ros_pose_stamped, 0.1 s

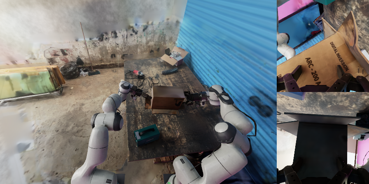R 641 -388 312, 9 95 -31, -98 4 -18, 88. L 648 -104 312, -38 -89 -26, 58 -1 -81, 88. Camera -72 8 1149, 70 2 -72, 1 -100 -2
right_pose: {position: {x: 0.6411, y: -0.3884, z: 0.3123}, orientation: {x: -0.596, y: 0.546, z: 0.353, w: 0.471}}
right_gripper: {position: 0.0878}
left_pose: {position: {x: 0.6480, y: -0.1036, z: 0.3116}, orientation: {x: 0.372, y: 0.703, z: -0.604, w: 0.050}}
left_gripper: {position: 0.0876}

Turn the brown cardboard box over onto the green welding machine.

right_pose: {position: {x: 0.6519, y: -0.3636, z: 0.3262}, orientation: {x: -0.605, y: 0.547, z: 0.397, w: 0.420}}
left_pose: {position: {x: 0.6394, y: -0.1285, z: 0.3232}, orientation: {x: 0.355, y: 0.705, z: -0.614, w: -0.006}}
left_gripper: {position: 0.0877}
